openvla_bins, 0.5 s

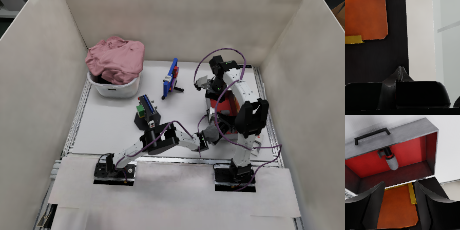R 257 -101 1011, -2 37 93, 19 -91 37, 56. L 334 9 879, 69 -71 13, -27 -42 -87, 0. Camera 988, 2 -48 -87

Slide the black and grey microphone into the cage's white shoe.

138 134 140 121 124 124 168 128 128 128 128 128 128 0
